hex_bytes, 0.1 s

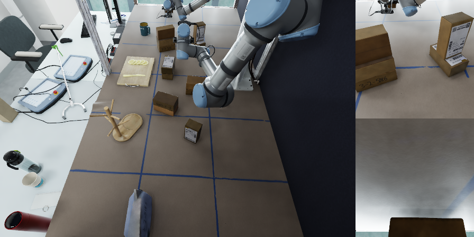R -80 965 2142, 4 52 86, -100 0 4, 84. L 55 790 1235, 4 71 70, 100 0 -5, 87. Camera 1003, 1 82 57, 100 -1 0

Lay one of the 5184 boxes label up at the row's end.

80080080080080080073F80080080080080080000F
